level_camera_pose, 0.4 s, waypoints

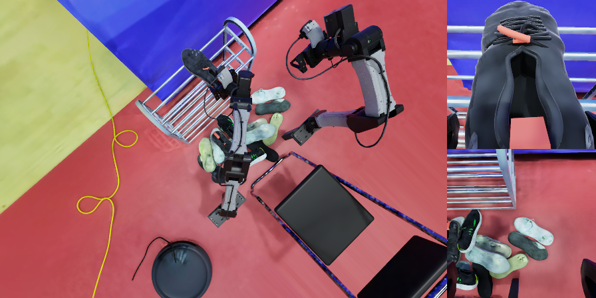R 304 711 409, -34 88 34, 72 0 70, 98. L -30 868 375, -64 47 61, 69 0 73, 97. Camera 1432, 0 100 6, 100 0 0
R576678352466588534572500570098 L493717344436547561569500573097

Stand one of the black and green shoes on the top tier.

L495715342437548562570499572098
